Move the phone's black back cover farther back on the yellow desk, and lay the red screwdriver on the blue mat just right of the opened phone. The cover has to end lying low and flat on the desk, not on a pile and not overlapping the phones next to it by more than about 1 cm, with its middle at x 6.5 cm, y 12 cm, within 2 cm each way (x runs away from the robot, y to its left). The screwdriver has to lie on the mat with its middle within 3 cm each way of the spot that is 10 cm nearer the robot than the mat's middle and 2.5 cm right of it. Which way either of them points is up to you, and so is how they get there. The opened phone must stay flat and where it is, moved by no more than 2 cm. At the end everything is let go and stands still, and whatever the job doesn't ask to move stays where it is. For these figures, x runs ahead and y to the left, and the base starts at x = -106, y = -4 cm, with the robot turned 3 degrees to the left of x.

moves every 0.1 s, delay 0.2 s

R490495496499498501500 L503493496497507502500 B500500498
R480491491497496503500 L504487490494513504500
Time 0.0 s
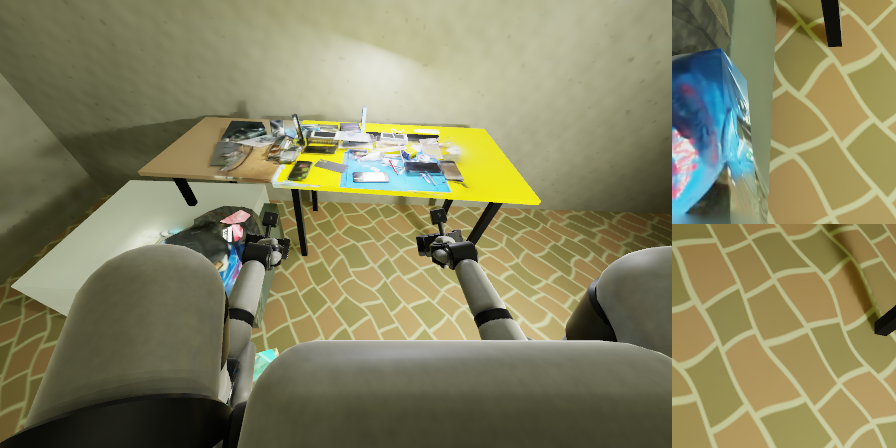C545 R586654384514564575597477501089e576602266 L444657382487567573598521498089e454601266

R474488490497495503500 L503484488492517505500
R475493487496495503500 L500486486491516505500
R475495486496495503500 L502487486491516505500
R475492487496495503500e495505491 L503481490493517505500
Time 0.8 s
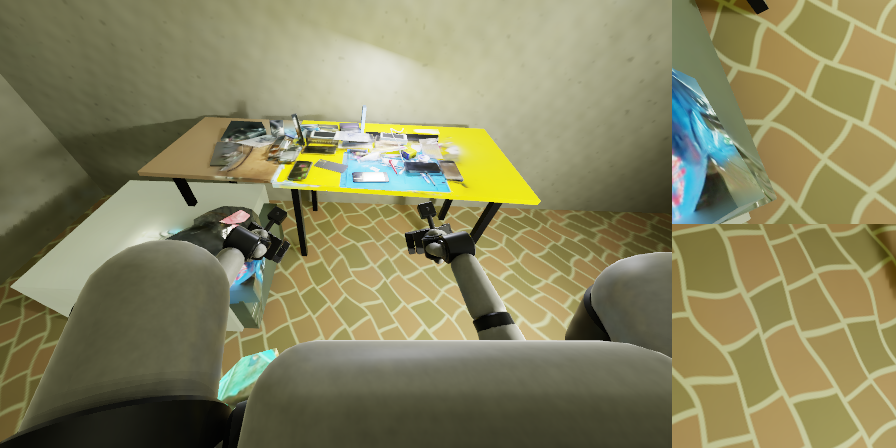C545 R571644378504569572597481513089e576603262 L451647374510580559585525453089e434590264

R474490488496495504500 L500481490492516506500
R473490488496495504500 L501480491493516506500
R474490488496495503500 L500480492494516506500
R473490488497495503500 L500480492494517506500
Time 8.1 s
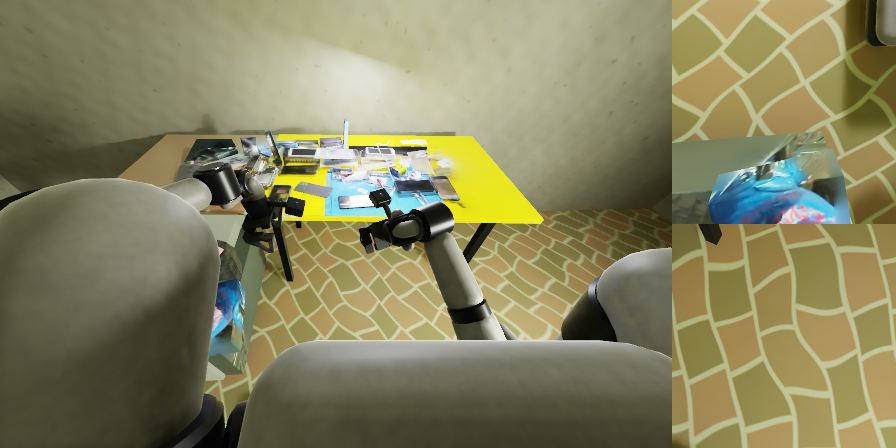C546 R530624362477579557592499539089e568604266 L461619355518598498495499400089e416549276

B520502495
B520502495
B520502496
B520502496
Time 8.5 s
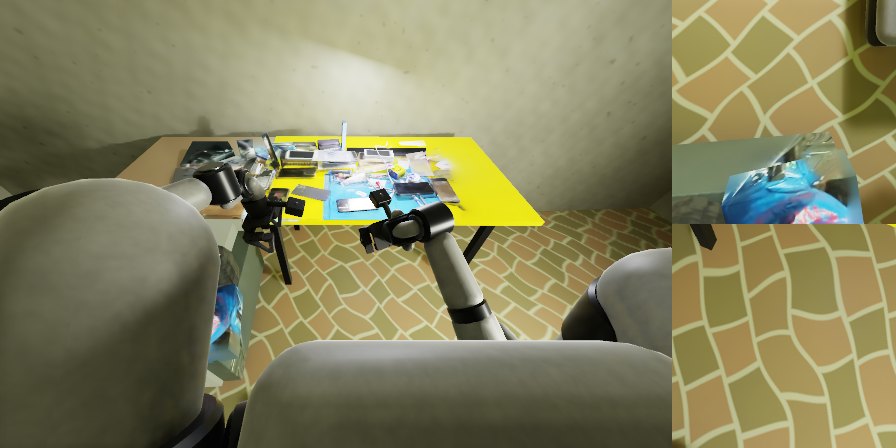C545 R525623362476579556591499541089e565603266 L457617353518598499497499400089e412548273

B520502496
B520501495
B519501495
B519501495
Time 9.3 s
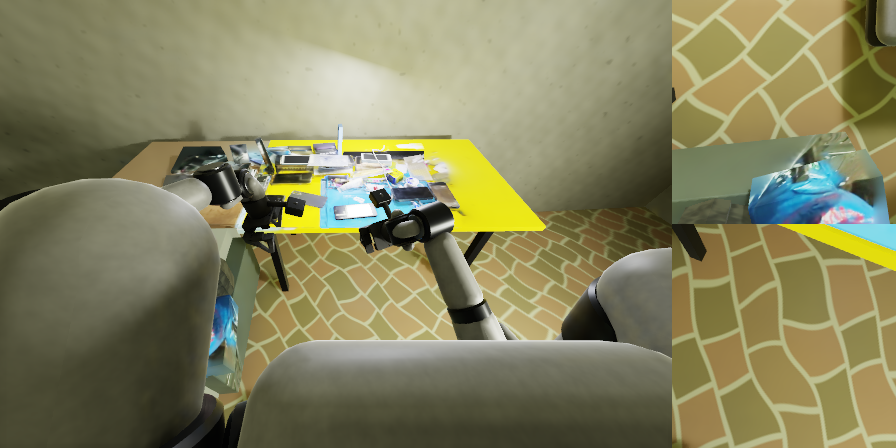C546 R528627362476579557592499540089e567607266 L460622354518598498496499400089e415552274

B520500495
B520500495
B520500495
B520501496
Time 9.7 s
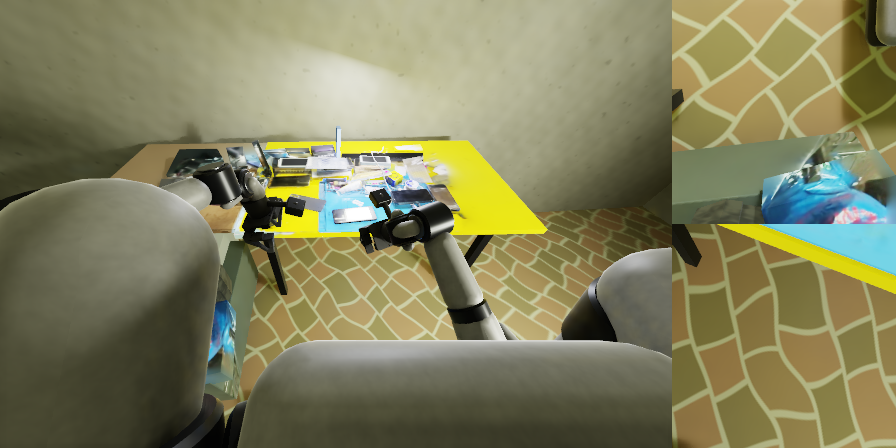C545 R529629360476579556592499540089e568608264 L460623352518598499496499400089e415553272

B520501496
B519501496
B519500496
B519500495
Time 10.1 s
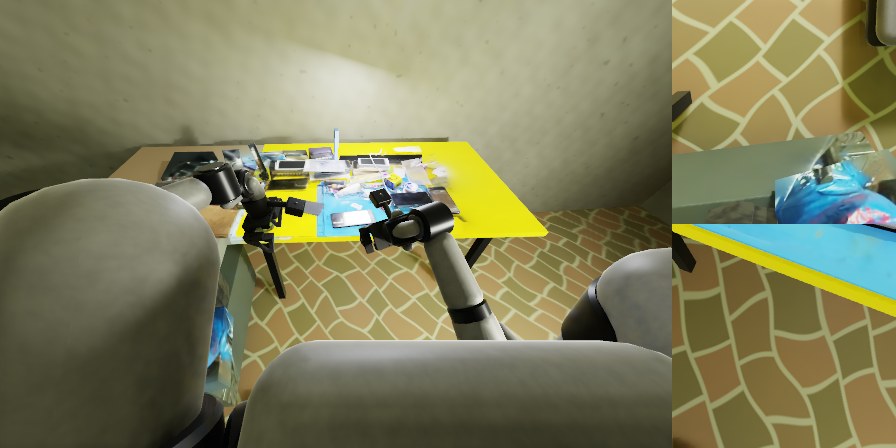C545 R529626364476579556591499540089e569605268 L461620356518598499496499400089e416551275

B520500495
B520501495
B520501496
B520501496
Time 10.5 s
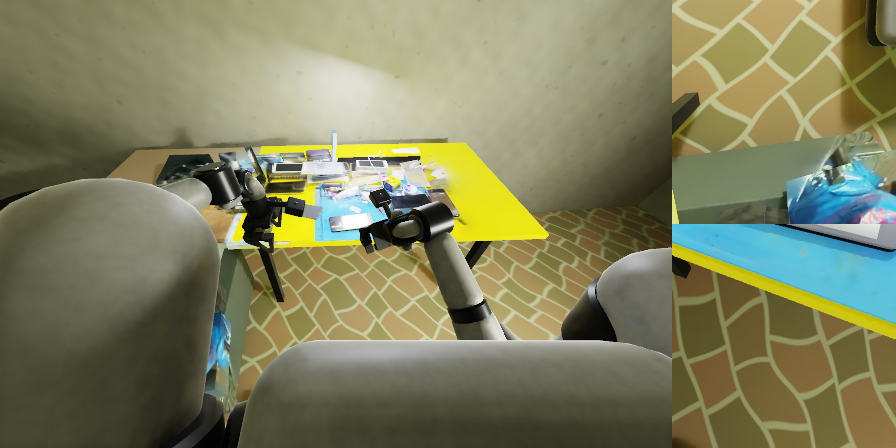C545 R529625365475579556591499542089e571604271 L461619356518598499498499400089e418549275

B520501495
B520500495
B520500495
B520500496
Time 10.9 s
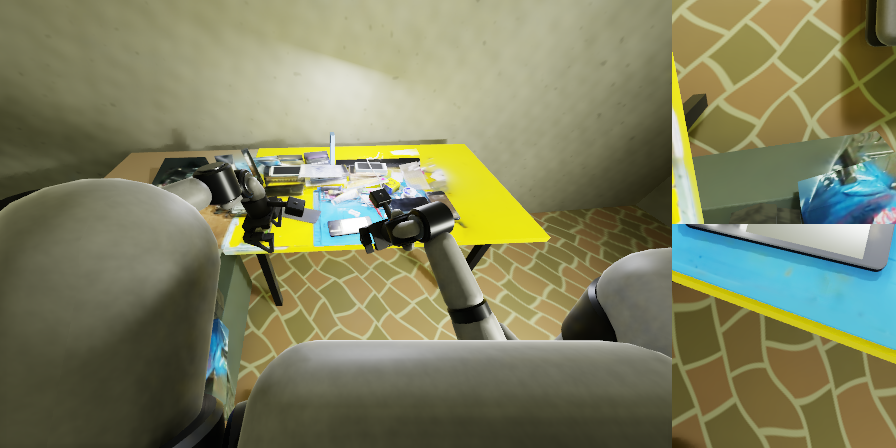C546 R528628357476579556591499541089e569608262 L460623349518598499497499400089e416553269

B520501496
B520501496
B520501495
B520501495
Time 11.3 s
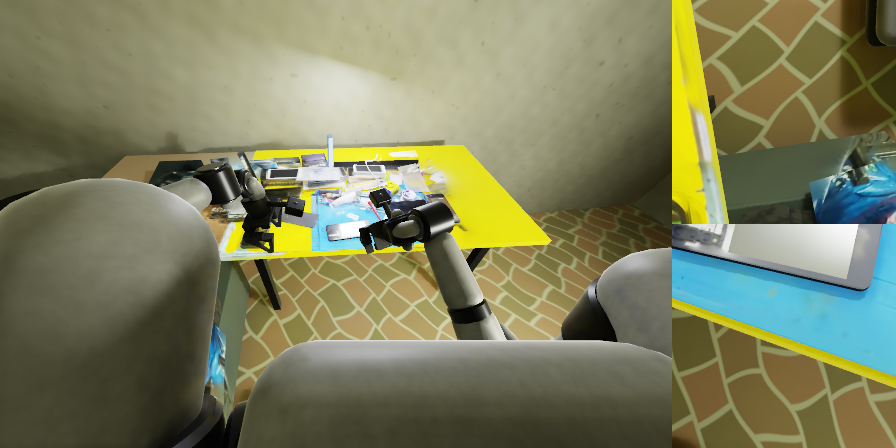C546 R527625361476579556591499541089e567605266 L459620353518598499497499400089e414550273

B520500495
B520500496
B519500496
B519501496
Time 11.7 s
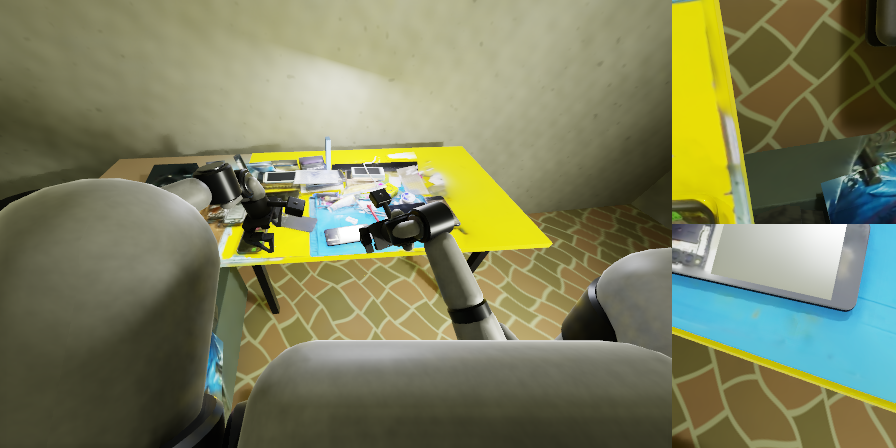C546 R533626362476579557592499540089e572606266 L465621355518598498495499400089e419551275

B519501495
B520501495
B520501495
B520501496
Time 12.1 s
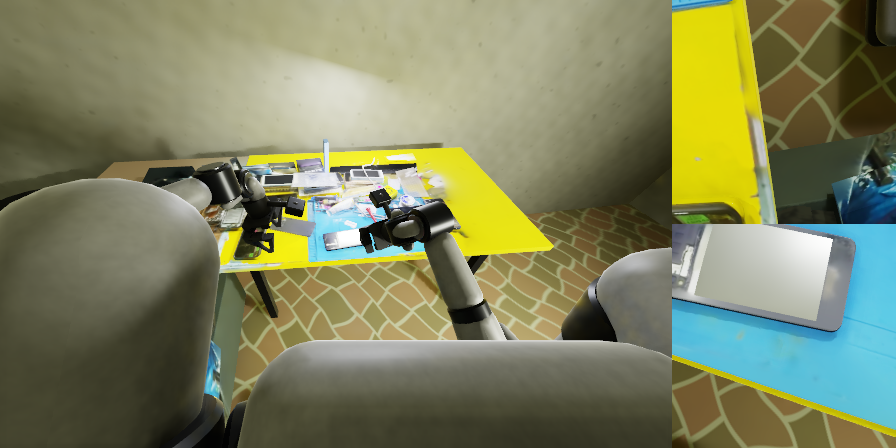C546 R527623363476579556591499540089e566602267 L458617355518598499496499400089e413547275

B520501496
B520500496
B520500495
B520500495
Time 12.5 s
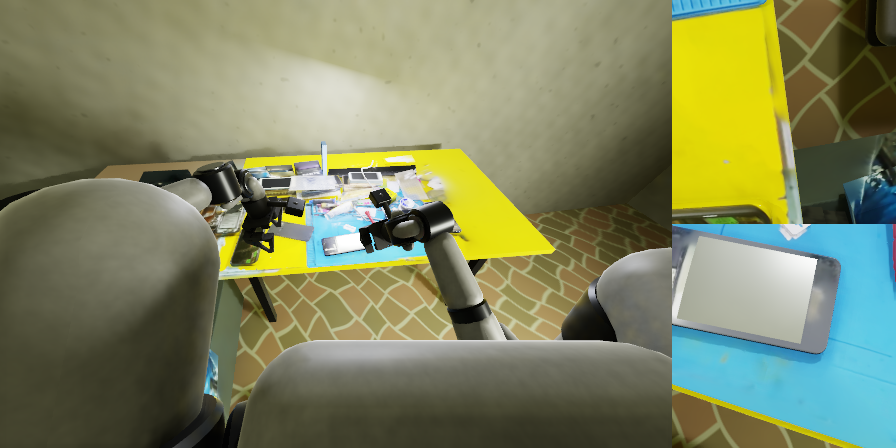C545 R526627360476579556592499540089e565607264 L457621352518598499496499400089e412552272

B520501495
B520501496
B520501496
B520501496
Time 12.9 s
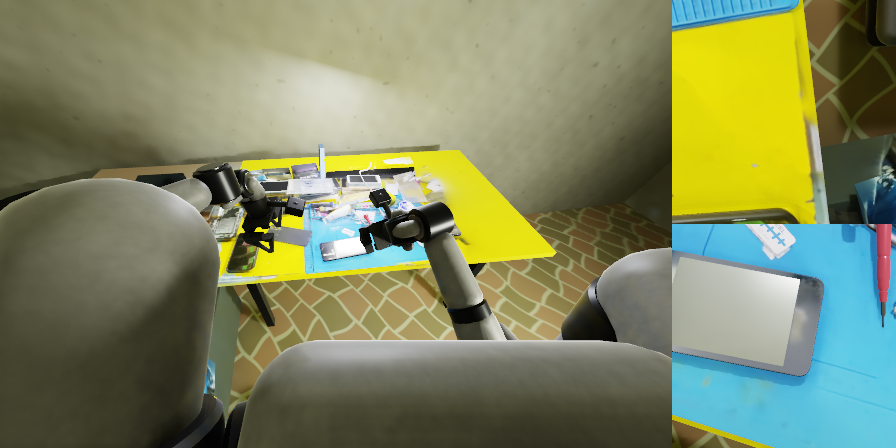C545 R526626364477579557592499539089e564605268 L457620357518598498495499400089e412551277

B520500495
B520500495
B520500495
B520501495
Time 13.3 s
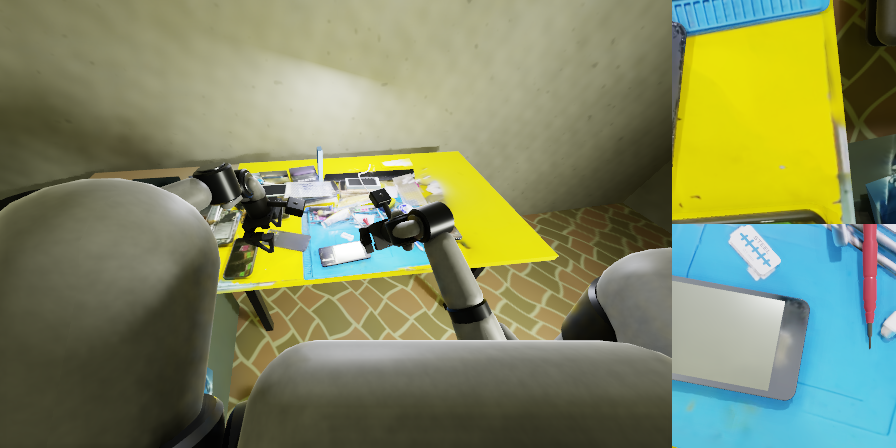C546 R532627357477579557592499539089e570606261 L463621350518598498495499400089e417551271

B520501496
B520501496
B520501496
B520501495
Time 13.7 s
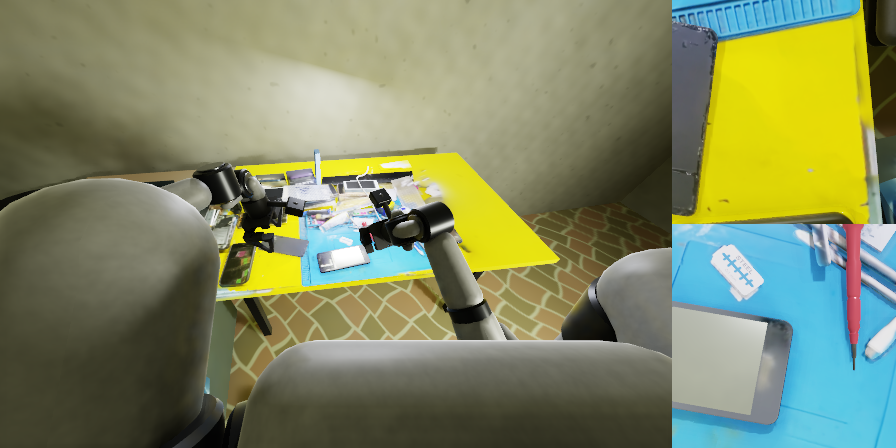C546 R527629364476579556592499540089e567609268 L459623356518598499496499400089e414554276

B519501495
B519501495
B519501496
B520500496
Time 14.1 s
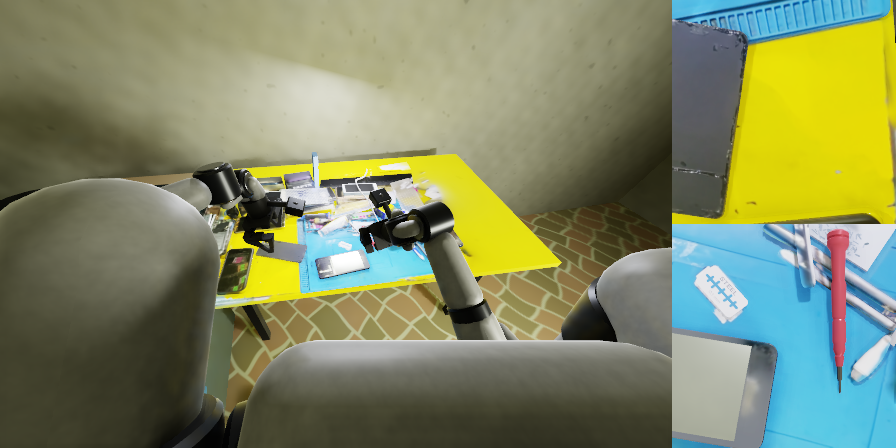C545 R524625363475579556591499542089e566604268 L456619353518598499498499400089e413549272

B520500495
B520500495
B520501495
B520501496
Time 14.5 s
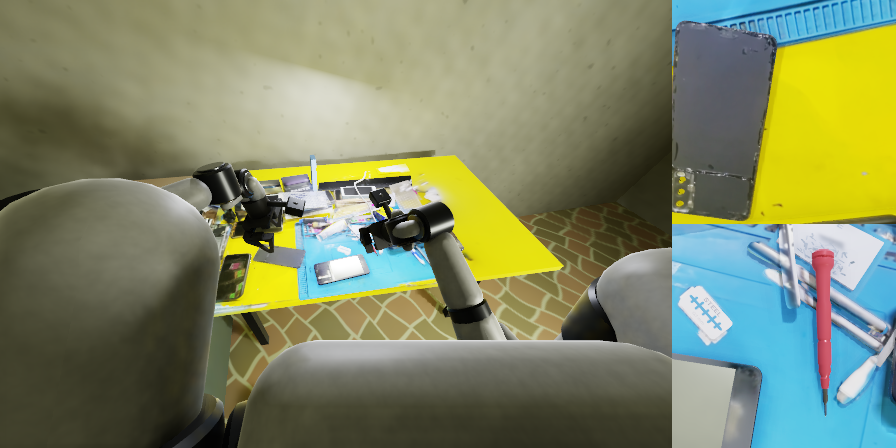C545 R530625360477579557592499539089e568604264 L461619353518598498495499400089e415550274

B520501496
B520501496
B515500497
B510500498
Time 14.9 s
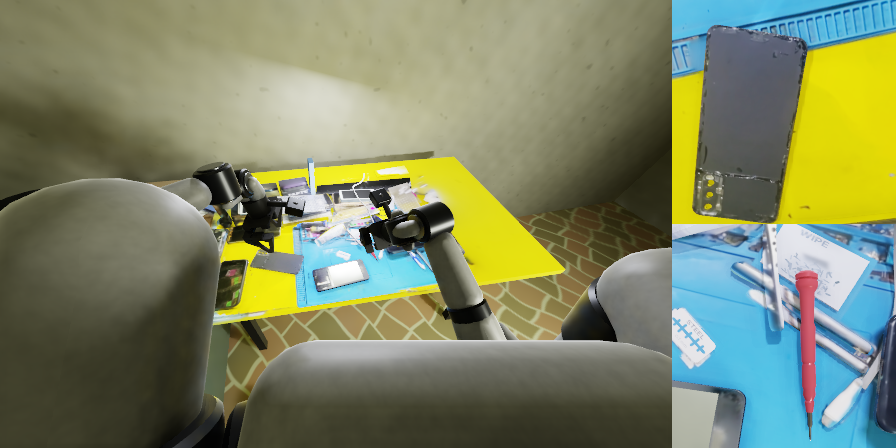C545 R528625362476579557592499540089e567605266 L460620355518598498495499400089e414550275

B505500499
hold
hold
hold
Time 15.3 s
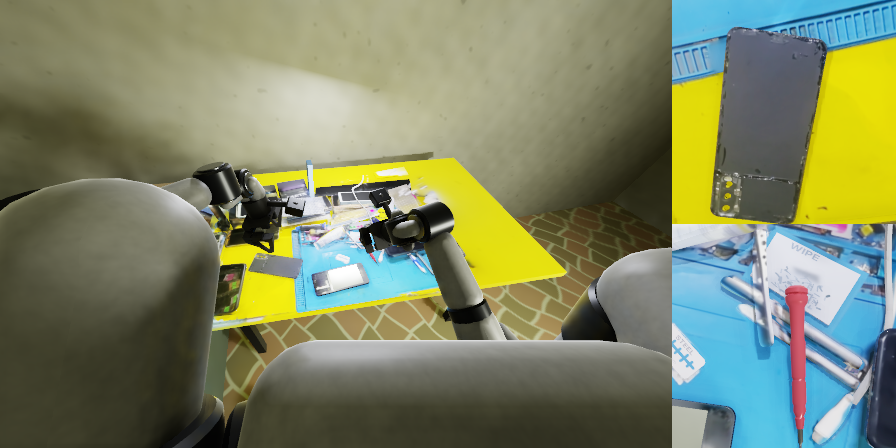C545 R528625364476579556592499540089e568604268 L460619356518598499496499400089e415550276

L496514502500502503500
L492528505500504505500
L493537505500505506500
L497539502500506506500
L496539502500507506500
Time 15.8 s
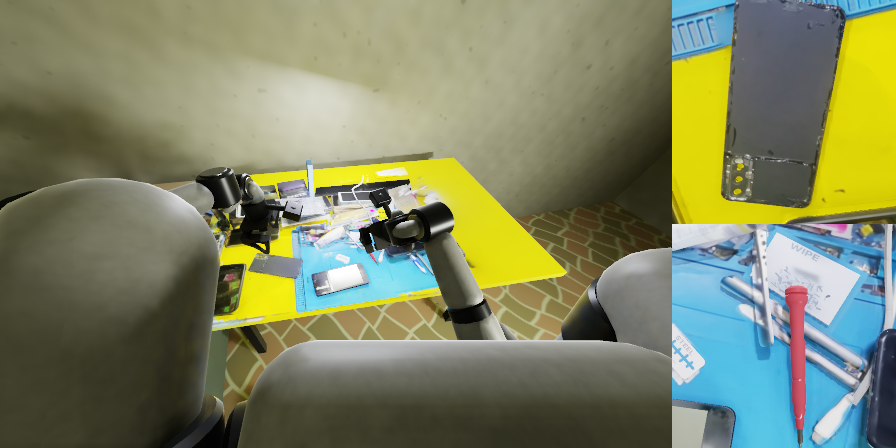C545 R528625364476579556592499540089e568604268 L455625358512599500493501400089e416552277

L495535504500506505500
L498523502500503503500
L502519501500502501500
L502519502
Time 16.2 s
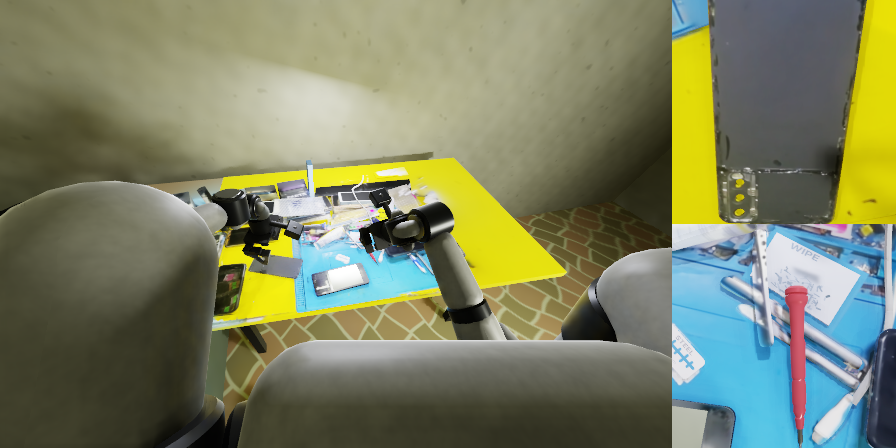C545 R528625364476579556592499540089e568604268 L452639360503600499486499401089e419559279

L501520500500502501500
L502517499
L503513500
L502511500
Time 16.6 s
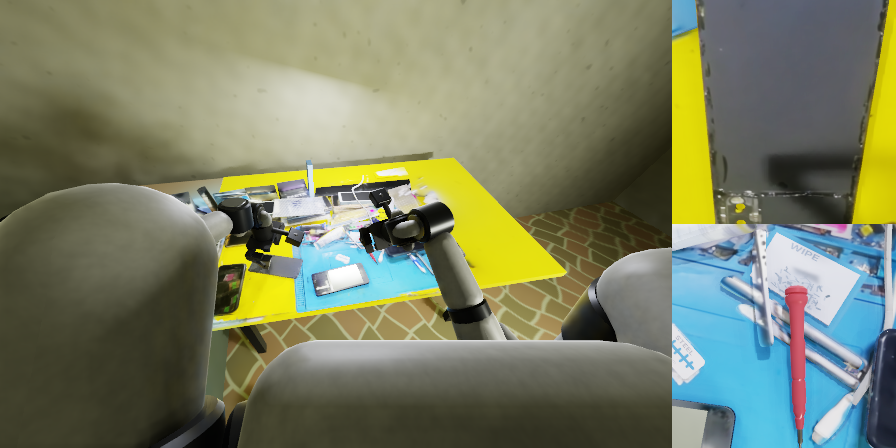C545 R528625364476579556592499540089e568604268 L452645360501600499484500401089e421562280

L501510499500501501500
L502509500
L503510499
L502510499
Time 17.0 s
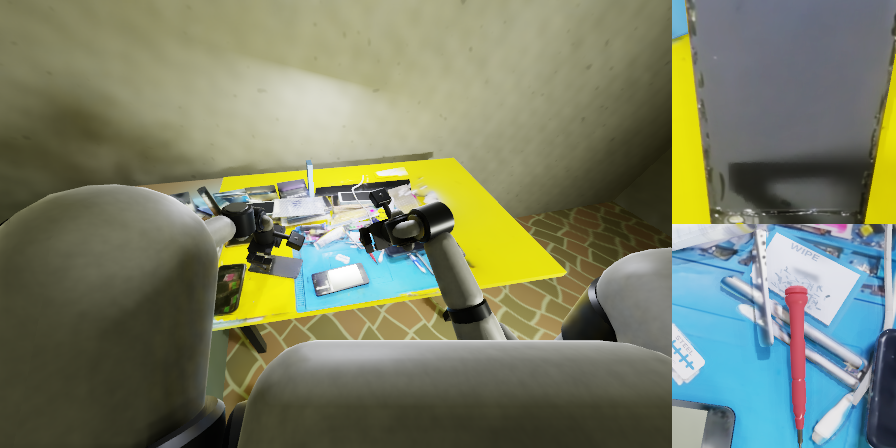C545 R528625364476579556592499540089e568604268 L451648361500600500483500401089e423564281

L502507498
L502504499
L503502500
L502502500
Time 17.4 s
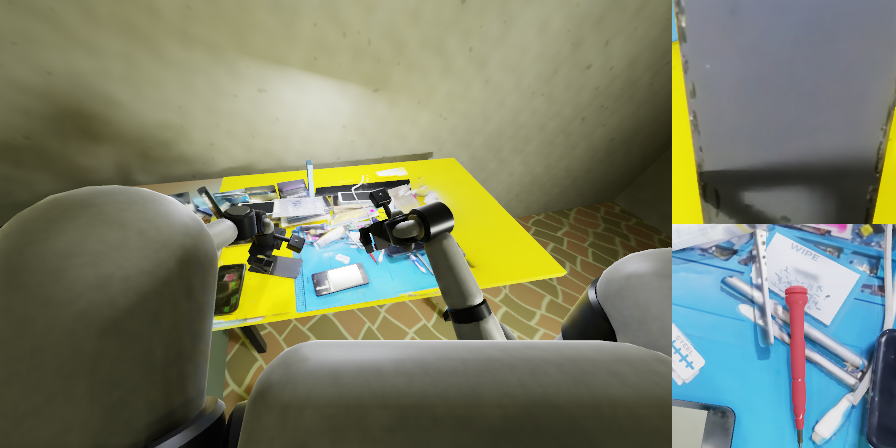C545 R528625364476579556592499540089e568604268 L451651361500600499483499401089e423565281

L502502499
L502502499
L502502499
hold
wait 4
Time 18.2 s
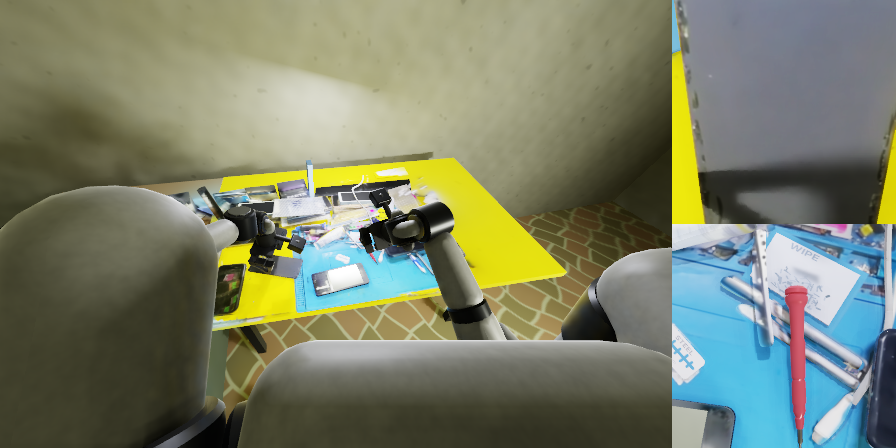C545 R528625364476579556592499540089e568604268 L452651361500600500482500402089e424566281

hold
L500502499499501500500
L500505499499502500500
L499506499
L500506498
L500507498
L500506498
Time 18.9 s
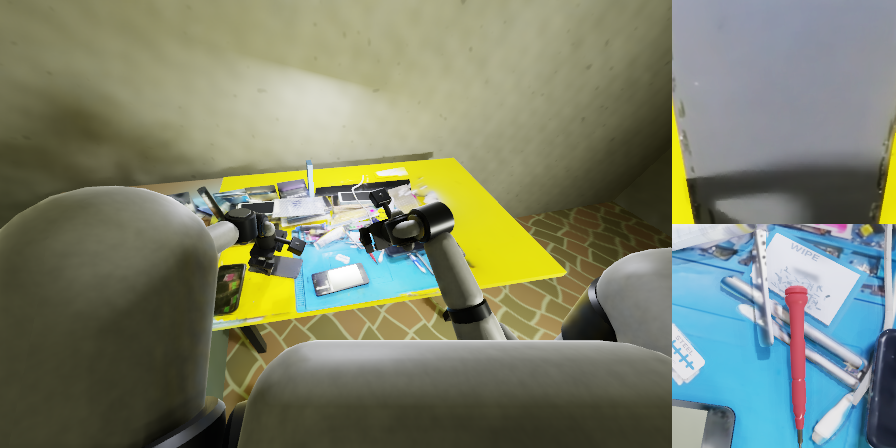C545 R528625364476579556592499540089e568604268 L452653360500600499481499402089e424566281

L501505499
L501504500
L501503501
L500500500
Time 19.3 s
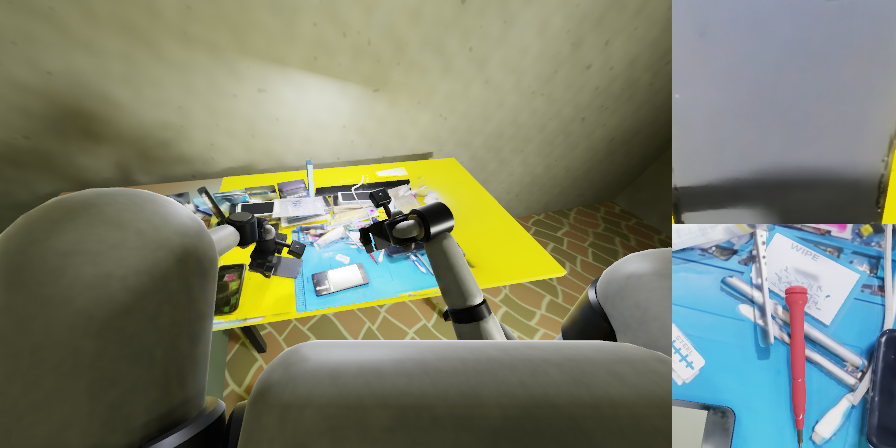C545 R528625364476579556592499540089e568604268 L451656360500600499481499402089e425567281

hold
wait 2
L500500500500500500495
L500500500500500500495
L500500500500500500492
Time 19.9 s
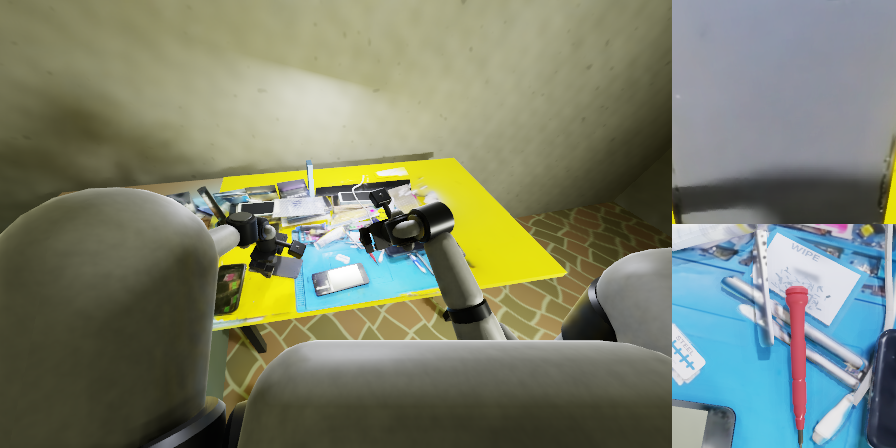C545 R528625364476579556592499540089e568604268 L451656360500600499480499402088e425567281

L500500500500500500492
L500500500500500500492
L500500500500500500492
L500500499500500500492
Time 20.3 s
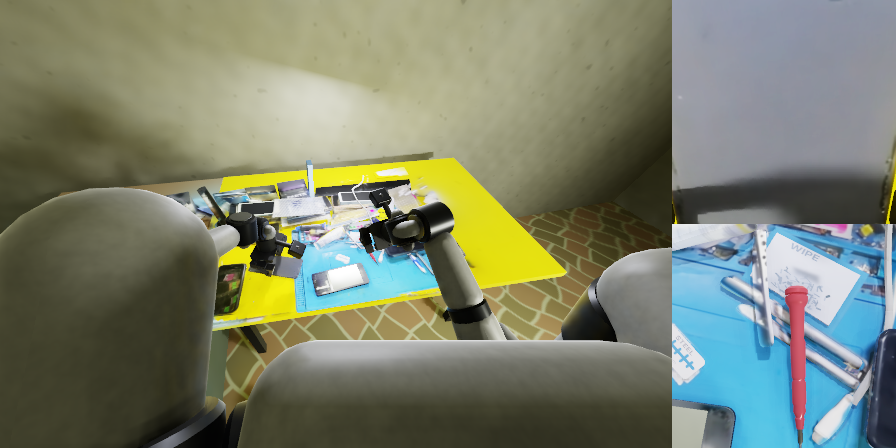C545 R528625364476579556592499540089e568604268 L451656360500600499480499402076e425567281

L500500499500500500492
L500500499500500500495
L500500500500500500495
L500500499500500500506
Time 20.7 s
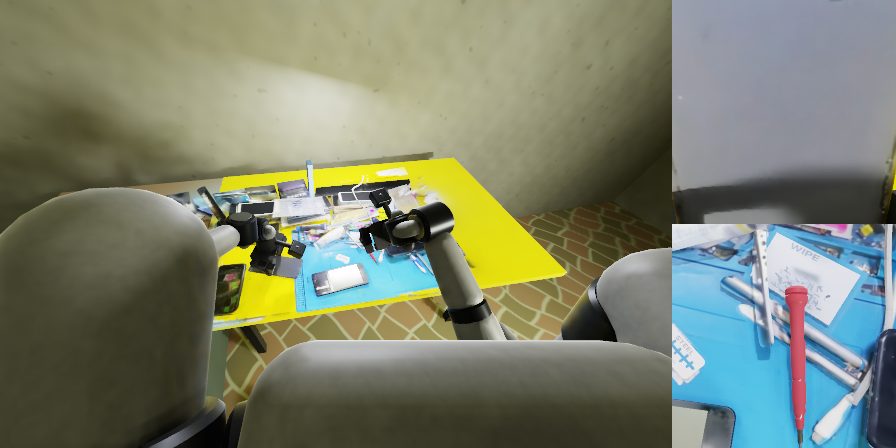C545 R528625364476579556592499540089e568604268 L452656360500600499480499402074e425567281

hold
hold
hold
hold
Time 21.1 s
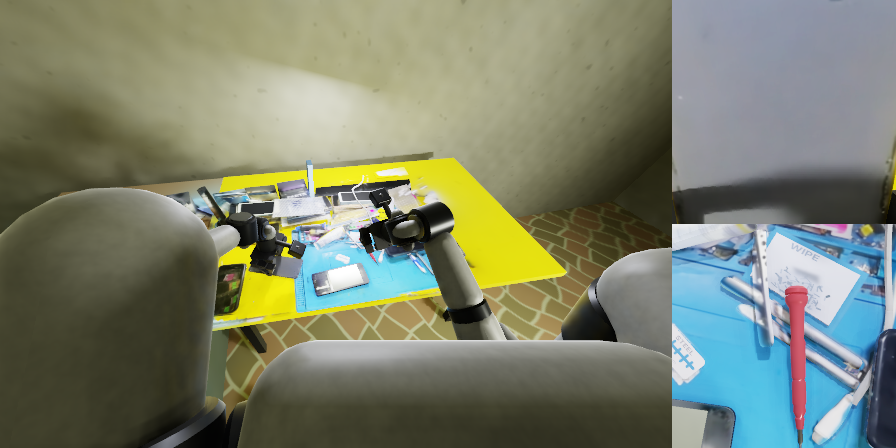C545 R528625364476579556592499540089e568604268 L452656360500600499480499402074e425568282

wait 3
L500497505
L501494510
L498494519
L498495527501501500500
L499496521
L500500500500500500500 B500500500
L500500500500500500500
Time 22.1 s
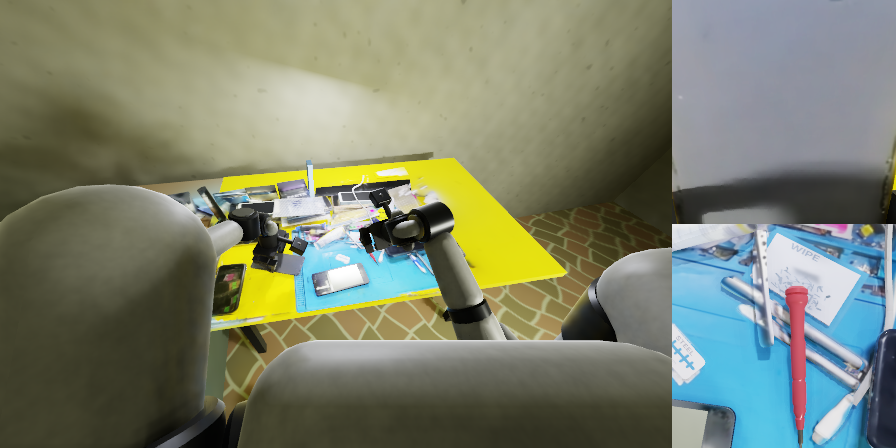C545 R528625364476579556592499540089e568604268 L453655362501600497478498402074e427568283

L499498501
L497497501
L498498501
L497490501
L497483501
L494484509
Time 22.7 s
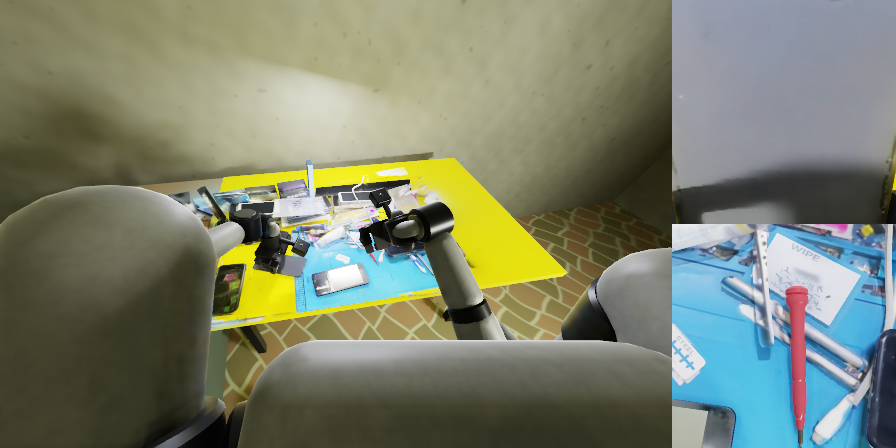C545 R528625364476579556592499540089e568604268 L455655361502600497477497403074e427568283

L491492513502498501500
L491494516502498501500
L496493515503500501500
L496491514
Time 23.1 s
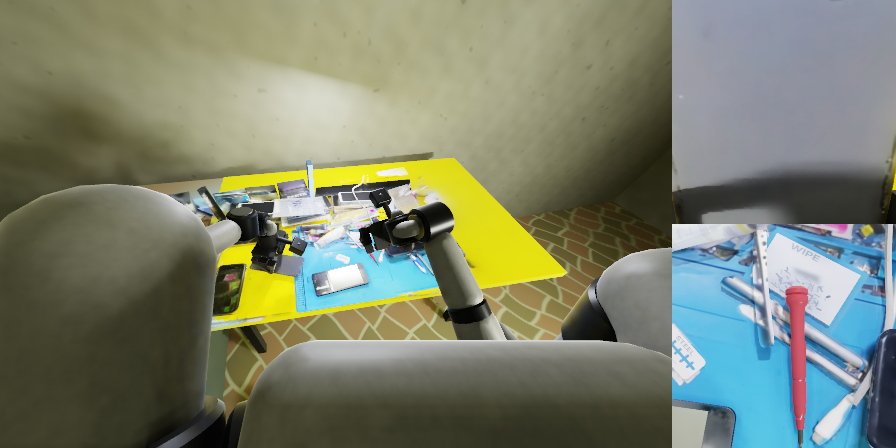C545 R528625364476579556592499540089e568604268 L453654361501600496479496402074e426567283

L496493513
L495496513
L496498513
L496497514
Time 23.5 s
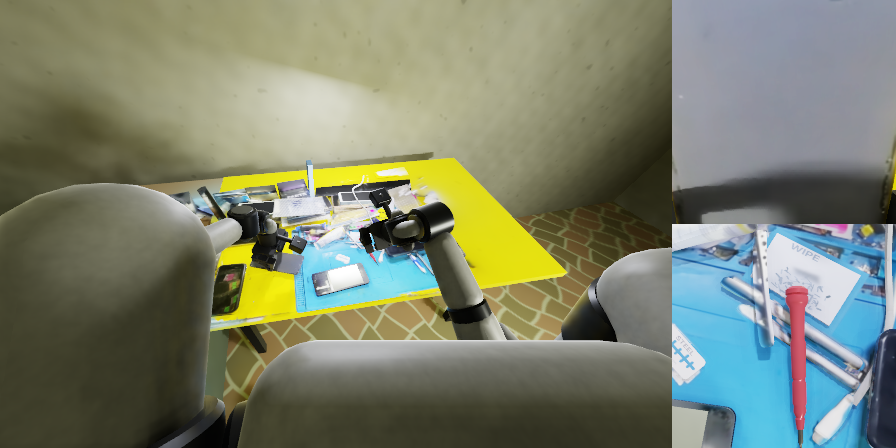C545 R528625364476579556592499540089e568604268 L452654363500600496478497402074e427568284

L497495512
L498494509
L498494507
L498494507
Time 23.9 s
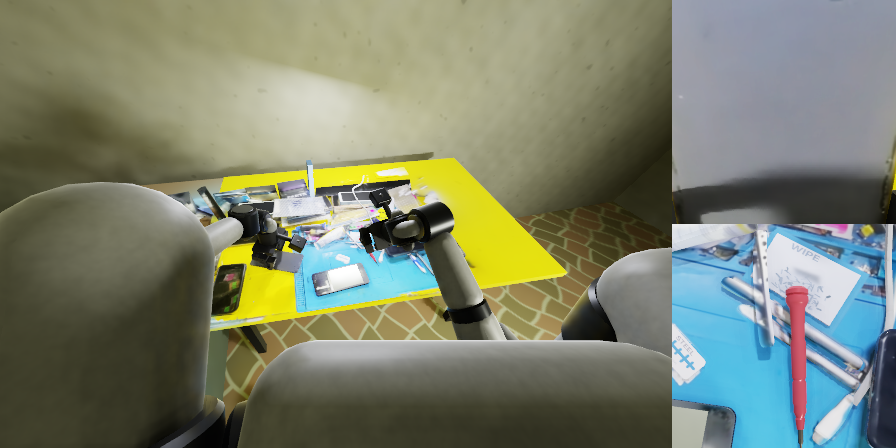C545 R528625364476579556592499540089e568604268 L452655365500600497478497402074e429568285

L498494507
L498494507
L498495506
L498496504
L499498501
hold
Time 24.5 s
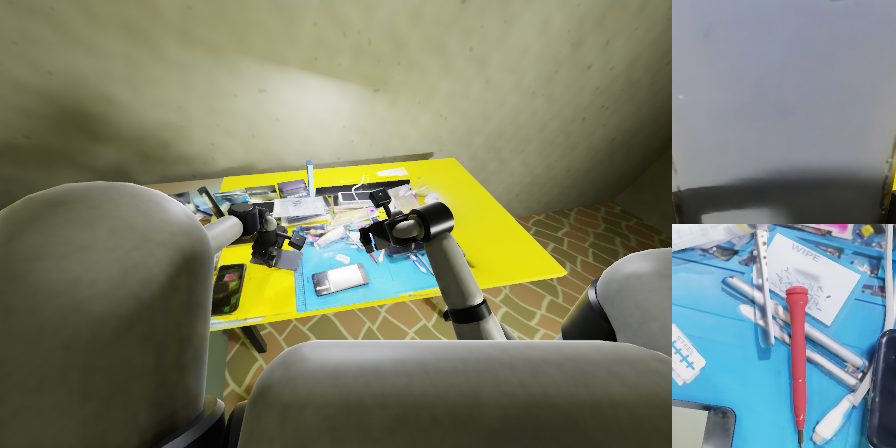C545 R528625364476579556592499540089e568604268 L451654366500600498479498402074e429568286

hold
L497500502500498500500
L495500504501496500500
L494501505501495500500
L497501503500496500500
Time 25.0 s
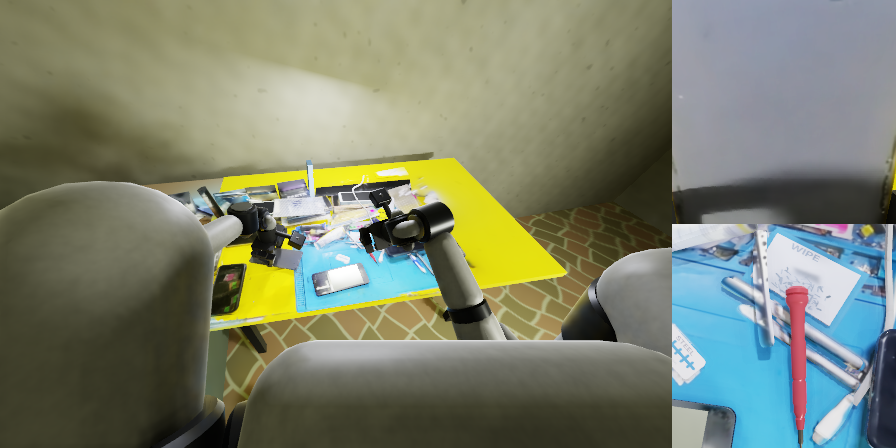C545 R528625364476579556592499540089e568604268 L451654367500600498479499402074e429568286

L496502502499496500500
L494501502500495500500
L492501503500494500500
L494501501499496500500
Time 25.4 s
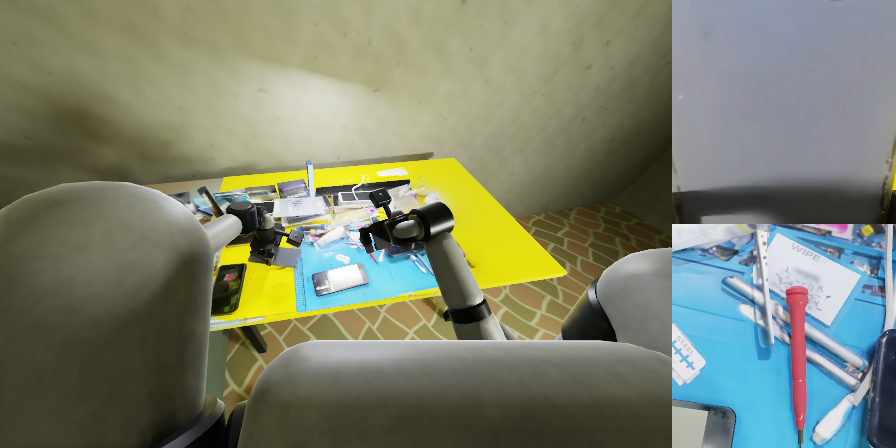C545 R528625364476579556592499540089e568604268 L449654369500600499484499401074e430569287

L494502500499496500500
L495501501500495500500
L493501502500494500500
L494501501500495499500
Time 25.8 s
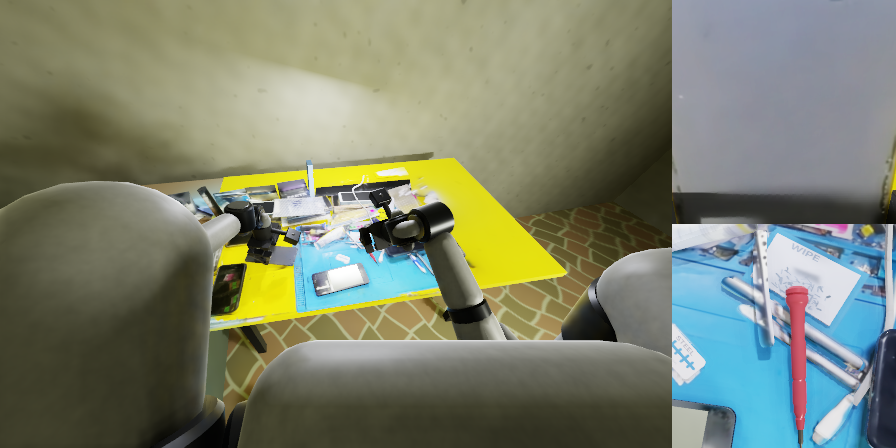C545 R528625364476579556592499540089e568604268 L446655370500600499489499401074e430569287

L494501501500495499500
L493502501500495500500
L491502501500494500500
L494502501500495500500
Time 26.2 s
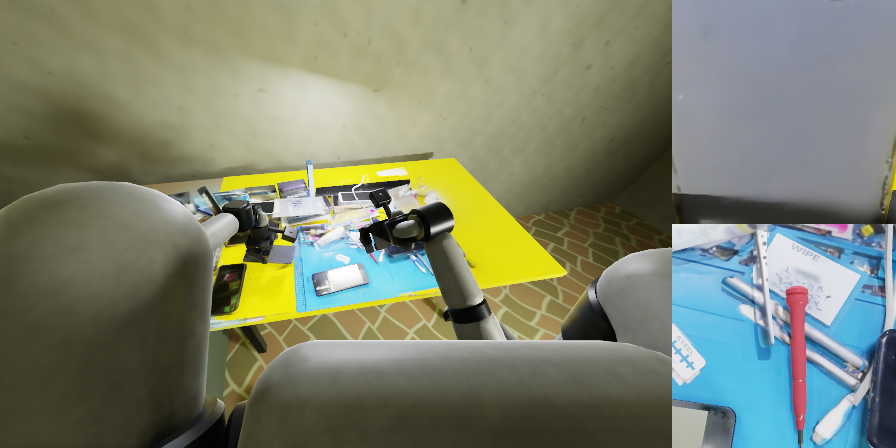C545 R528625364476579556592499540089e568604268 L444655370500600499494499400074e430569287

L497501500
hold
hold
hold
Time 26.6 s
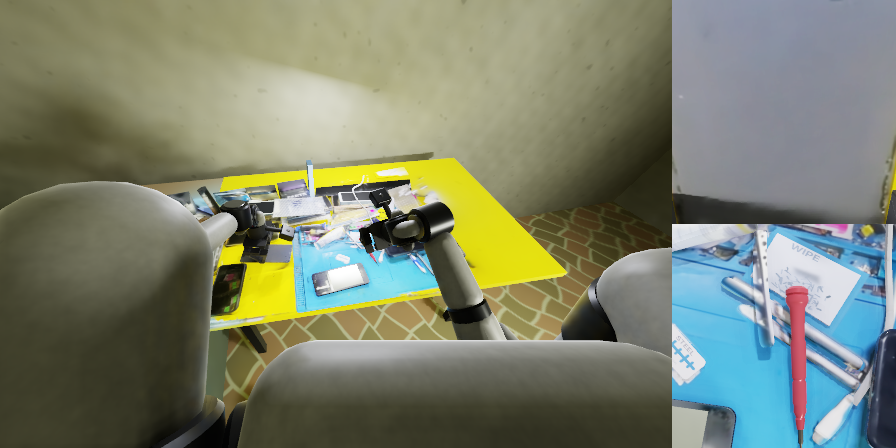C545 R528625364476579556592499540089e568604268 L442655371500600499499499400074e430569287

L500503498
L501504497499498500500
L501504498
L502504499
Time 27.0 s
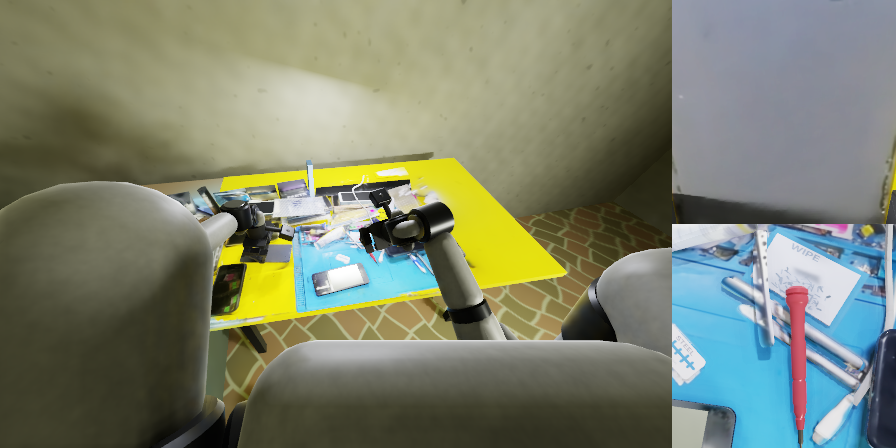C545 R528625364476579556592499540089e568604268 L442655371500600499500499400074e430569287

L501504499
L500505499
L500504499
L500500500
